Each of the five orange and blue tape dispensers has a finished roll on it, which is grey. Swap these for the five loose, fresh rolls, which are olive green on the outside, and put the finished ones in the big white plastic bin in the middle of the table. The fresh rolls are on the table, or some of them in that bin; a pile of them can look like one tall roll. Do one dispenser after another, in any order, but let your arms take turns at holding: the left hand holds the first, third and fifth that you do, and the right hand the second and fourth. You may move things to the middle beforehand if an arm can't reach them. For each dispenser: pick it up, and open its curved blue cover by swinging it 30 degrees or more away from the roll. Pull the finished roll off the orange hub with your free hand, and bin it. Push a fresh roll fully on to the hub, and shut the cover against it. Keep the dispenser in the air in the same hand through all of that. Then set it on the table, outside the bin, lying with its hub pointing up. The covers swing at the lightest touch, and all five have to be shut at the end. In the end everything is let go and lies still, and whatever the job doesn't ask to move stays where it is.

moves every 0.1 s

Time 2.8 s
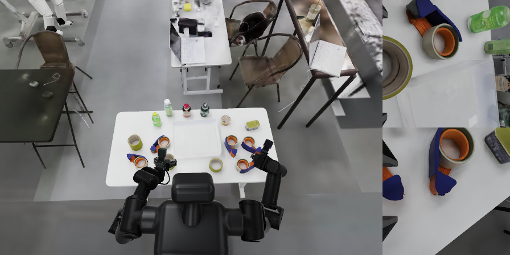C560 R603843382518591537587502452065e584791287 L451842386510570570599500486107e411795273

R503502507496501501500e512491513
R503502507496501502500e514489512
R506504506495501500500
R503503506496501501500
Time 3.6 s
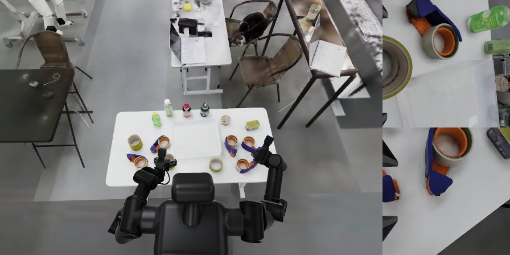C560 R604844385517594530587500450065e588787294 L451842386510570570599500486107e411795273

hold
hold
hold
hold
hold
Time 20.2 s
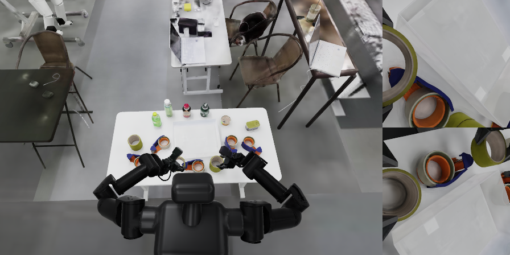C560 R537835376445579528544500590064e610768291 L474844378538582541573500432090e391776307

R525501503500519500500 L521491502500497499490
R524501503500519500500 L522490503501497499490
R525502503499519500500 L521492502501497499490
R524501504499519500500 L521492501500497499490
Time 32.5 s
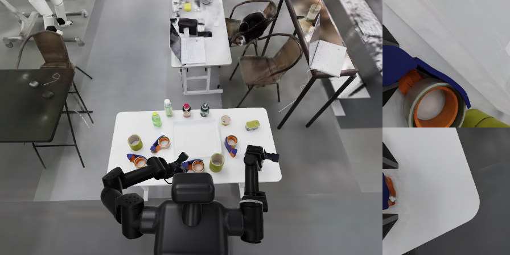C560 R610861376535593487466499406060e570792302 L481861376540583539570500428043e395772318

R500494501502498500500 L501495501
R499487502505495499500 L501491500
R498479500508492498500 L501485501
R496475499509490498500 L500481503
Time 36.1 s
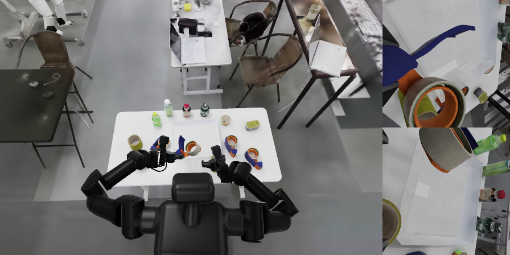C560 R519818377470570565592505538106e600779290 L476824383564567538576455453043e380762308

R470488502504481496500 L499508492507497510490
R471488502504482495500 L499509490507498510490
R470489502504482495500 L498509491507497511490
R469488503504482496500 L499508491507497510490
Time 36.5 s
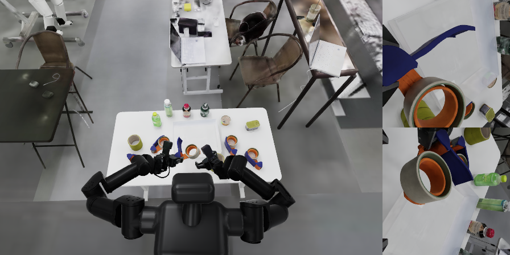C560 R509815377459569559581498559106e598778299 L474827381551572547584471453043e380764307

R471491502503482496500 L501508491507498510490
R472493503503481496500 L501509490507498510490
R477501505504481495500 L501508491507498510490
R483508507504483495500 L501508491506497509490
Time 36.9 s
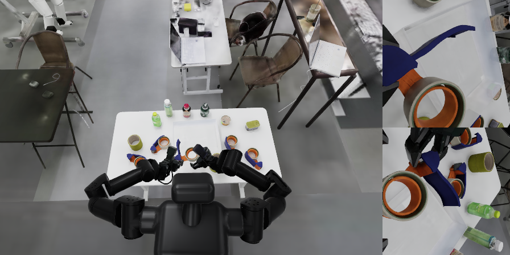C560 R497813377448570549561491579106e595774309 L472831378536574557589491455043e382767306

R490507504502490497500 L503504493503499505490e506510496
R495508504501493498500 L503503494502500503490
R495510504501492498500 L500501498503499503490
R496511503501493497500 L501502497502499503490
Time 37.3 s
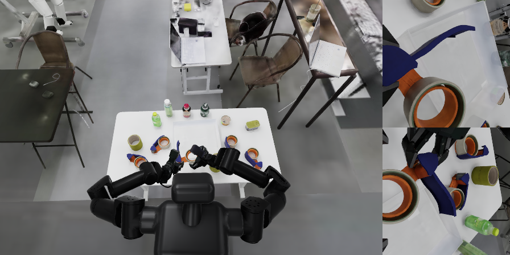C560 R494817379443571542549487586106e595771314 L472833376530574561590500456043e383770304

R497508503502494498500 L502501497502499502490
R497506503501495499500 L502501498502500502490
R498507502501496499500 L501501498502500502490
R498506503501496499500 L501501498
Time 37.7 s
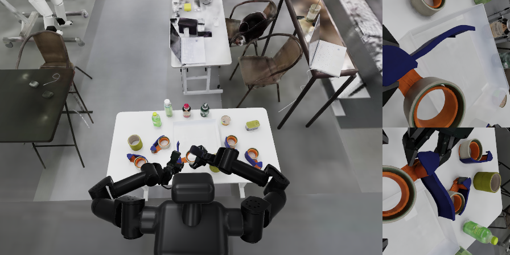C560 R493821380441571539541485590106e594769316 L472834376526573563590505457043e384771304

R498507502500496498500 L501500498501499502490
R499505503501497499500 L501500499
R498502501 L503499498
L502499499
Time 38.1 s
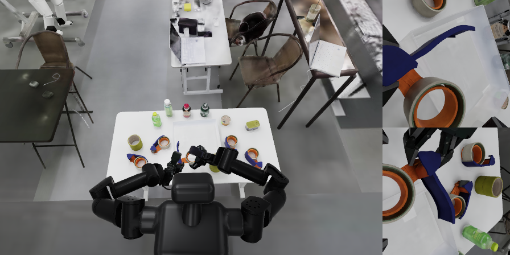C560 R492822380441571537538484591106e594769317 L472835375524573564591506458043e385772304

hold
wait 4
R498504503
R496509505501500499500
R493514505
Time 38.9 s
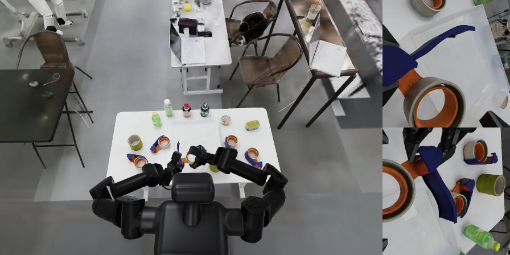C560 R492824382441572538538483591106e593769317 L472834375524573564591506458043e385772304

R492515505
R495512503
R497508500
R498504499500500500460
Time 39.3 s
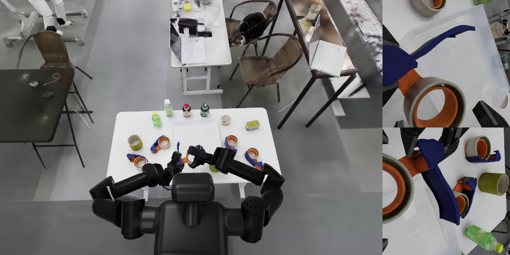C560 R490829384442572538538482591102e591771318 L472834375524573564591506458043e385772304

R498502498499500500460
R498501498499500500460
R499501499500500500460
R499500499500500500460
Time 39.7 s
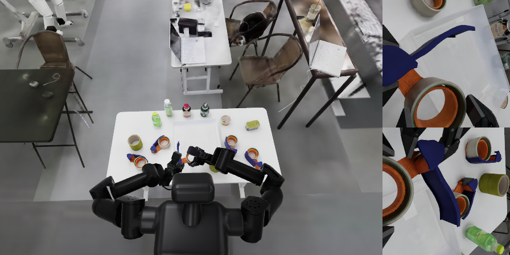C560 R490829383442572538537482591086e591771318 L472834375524573564591506458043e385772304

R499500499500500500460
R499494498
R499488497
R498477497
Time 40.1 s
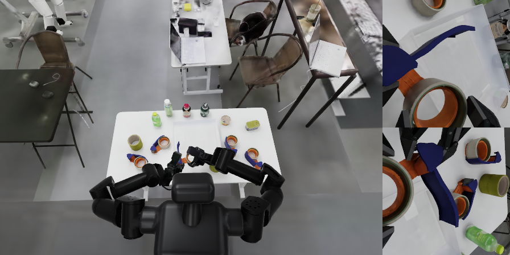C560 R490827382442573538538482591086e591770318 L473834375524573564591506458043e385772304

R498470496
R500467500500500501490
R503467503
R511471512500502500490
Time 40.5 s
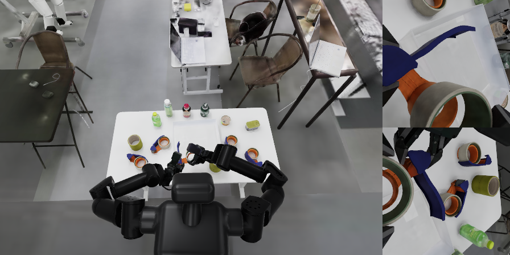C560 R491815382442573537538484591086e592767320 L473834375524573564591506458043e385772304

R516477519499504499490e501493505
R521485525497505499490e501493506
R522490527497504499490
R525495529497504498490
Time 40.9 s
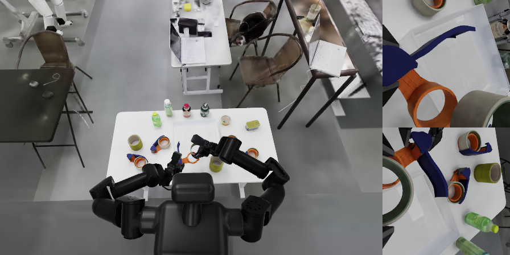C560 R499811390445576536542488590086e593764322 L473834375524573564591506458043e385772304

R526496530497505498490
R527497530497505498490
R526497530497505499490
R526498529497505499490
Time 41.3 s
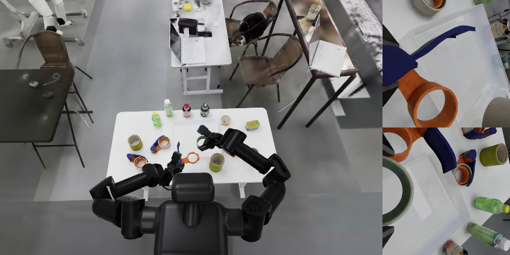C560 R509811402450579535548492587086e593759325 L473834375524573564591506458043e385772304

R525499527497505498490
R521505524497504498490
R518511521497504498490
R514521516496505498490
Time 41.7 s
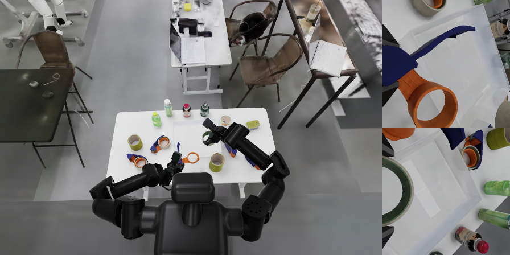C560 R518815411454582534554495584086e591757328 L473834375524573564591506458043e385772304

R510526512496504499490
R507532509496504499490
R508535508496504498490
R505536505496503498490
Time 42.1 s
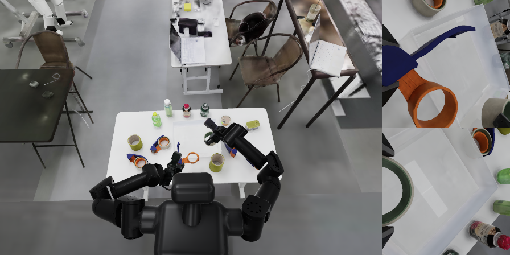C560 R521827416458585533559498581086e586760330 L473834375524573564591506458043e385772304

R505536504497503499490
R503536501e486515498
R502533499
R499523498
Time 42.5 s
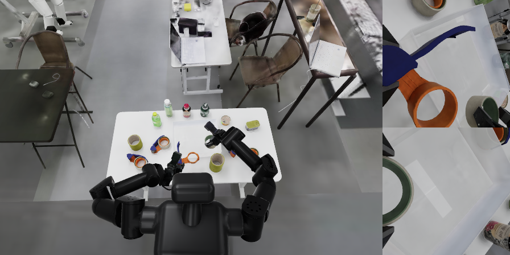C560 R522840417459586532560499580086e581765330 L473834375524573564591506458043e385772304

R499518499
R499517499
R499516498
R500513499
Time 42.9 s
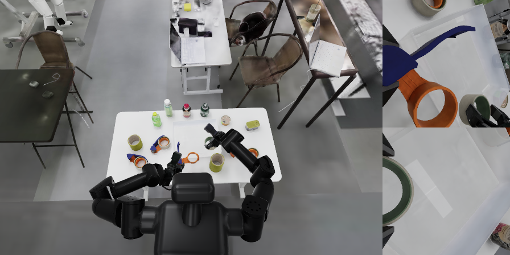C560 R522846417459586532560499580086e579767329 L473834375524573564591506458043e385772304

R500510499
R499509499
R499508499
R499507499
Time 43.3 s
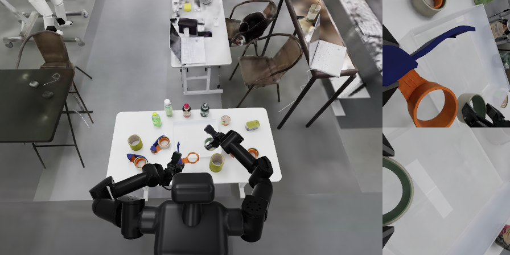C560 R522849417459586532560499580086e577768329 L473834375524573564591506458043e385772304

R500507499499500500514
R499507499499500500511
R499504499500499500509
hold
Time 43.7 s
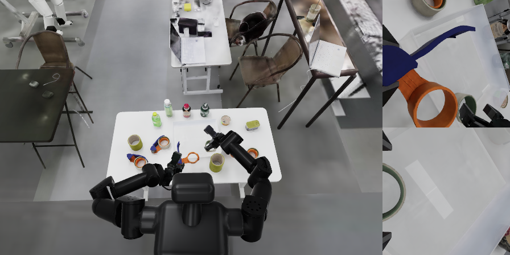C560 R522851417459586531560500580097e576768329 L473834375524573564591506458043e385772304

hold
hold
hold
R501495499
R503489499
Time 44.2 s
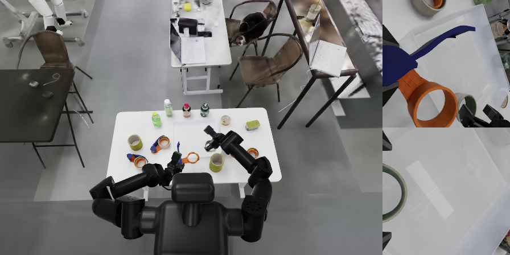C560 R522851416459586530560500580097e577768329 L473834375524573564591506458043e385772304

R504480498500500500510
R505472499501501500510
R505466498502502501507
R504465495
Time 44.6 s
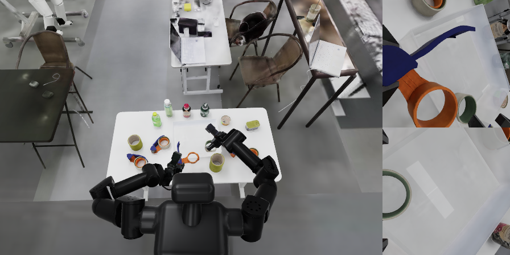C560 R524841413459586531561500579106e584766327 L473834375524573564591506458043e385772304

R504466492502503501500
R503467491502505501500
R503474485501505502500
R504480481501504502500
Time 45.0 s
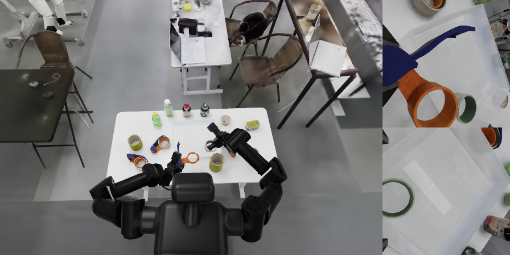C560 R526829408460585535566499575106e591765323 L473834375524573564591506458043e385772304

R507488475501505501500
R507493472501505501500
R507498468501504502500
R507500468501505501500e513514469
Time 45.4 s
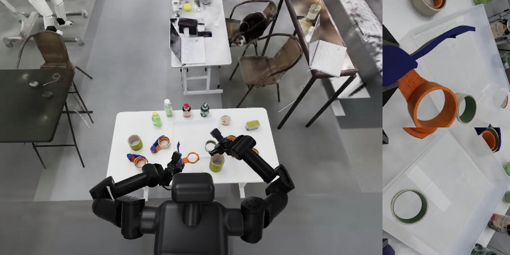C560 R529827397462584540571499570106e598768314 L473834375524573564591506458043e385772304

R508502468500505501500e510514470
R505502472500504502500
R506502480500503501500
R503503484500502501500
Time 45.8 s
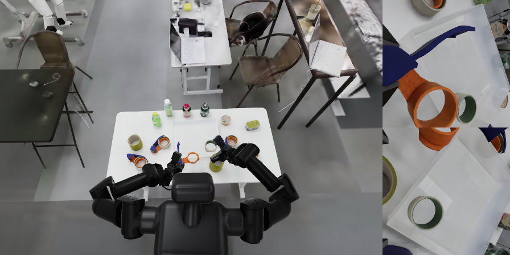C560 R532828387463583542575500566106e601771304 L473834375524573564591506458043e385772304

R503503487501502501500
R503504488501502500500
R503503490500502500500
R501502492
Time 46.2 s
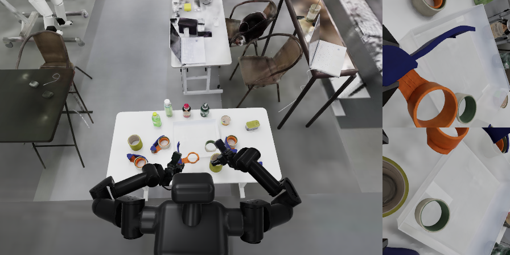C560 R533829383464583543576500565106e603772299 L473834375524573564591506458043e385772304

R502502494501501501500
R502502495
R503503494500502500500
R502502495
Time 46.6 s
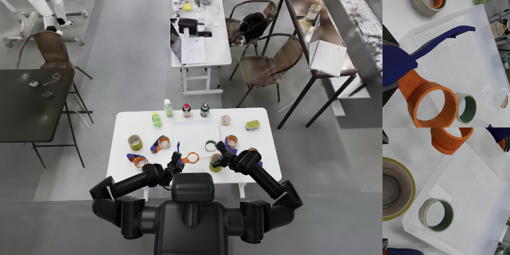C560 R533830381464582544577500563106e604772297 L473834375524573564591506458043e385772304

R500501497
hold
R500498501
R500498501
R500498501
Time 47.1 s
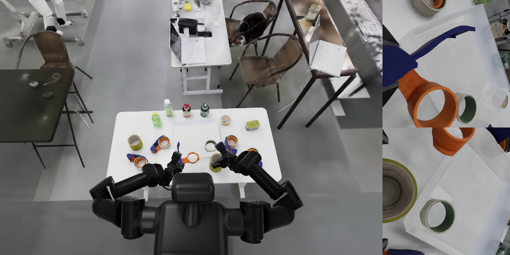C560 R533831380464582544578500563106e604773296 L473834375524573564591506458043e385772304

hold
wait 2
R499508501
R498516503
R496524501
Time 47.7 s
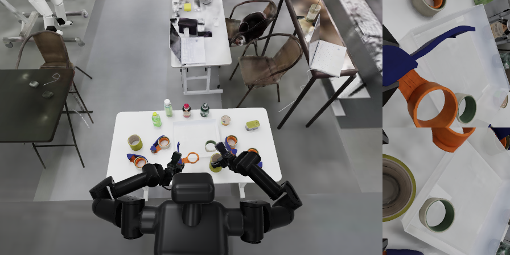C560 R533833381464582545578499563106e604773296 L473834375524573564591506458043e385772304

R494527501
R495522500
R497515499
R499507500500500500460
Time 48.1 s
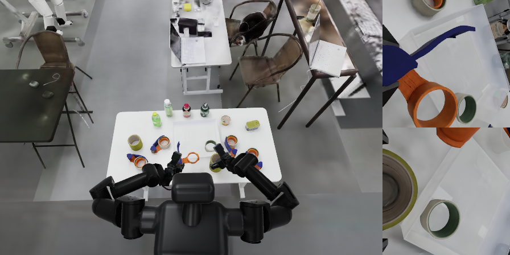C560 R532841382464582545578499563102e602775296 L473834375524573564591506458043e385772304

R499503499500500500460
R499502499500500500460
R499502499499500500460
R499502499499500500460
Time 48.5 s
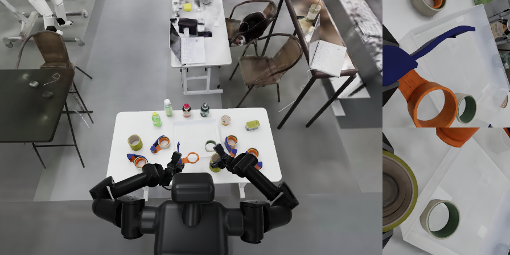C560 R532841382464582545578499563090e602776296 L473834375524573564591506458043e385772304

R500502499499500500460
R500496499
R500490499500499500490
R498479500502496500490
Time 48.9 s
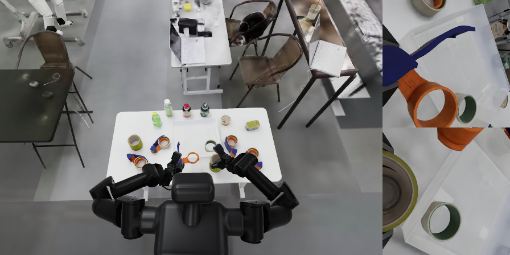C560 R531839381464582544577500564090e602775297 L473834375524573564591506458043e385772304

R497470502503494500490
R495465503504490500490
R494463504505487501490
R493463503505486500490
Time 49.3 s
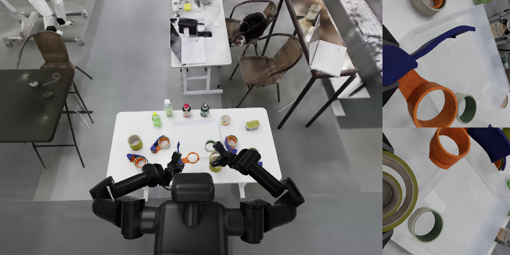C560 R529828380457580541568499573090e606770299 L473834375524573564591506458043e385772304

R492464502505485500490
R488469502505485500490
R486474502506485500490
R477482500506485501490
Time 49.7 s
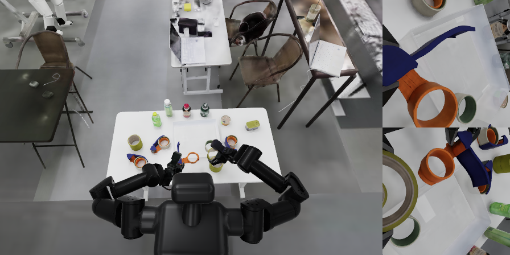C560 R524816380448577536550494586090e609763303 L473834375524573564591506458043e385772304

R473489500505485500490
R467495497504484500490
R465497499505484501490
R466500498504485501490
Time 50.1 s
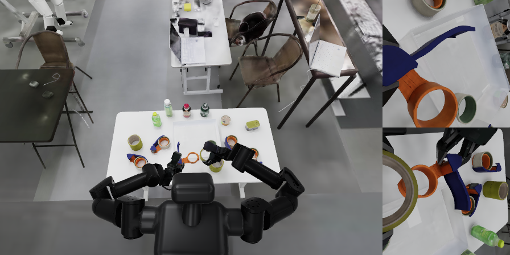C560 R510814379439575527527488595090e605763309 L473834375524573564591506458043e385772304

R467502498504485500490
R468505499504486500490
R473508500503489501490e485509511
R482507501502493501490e488508506
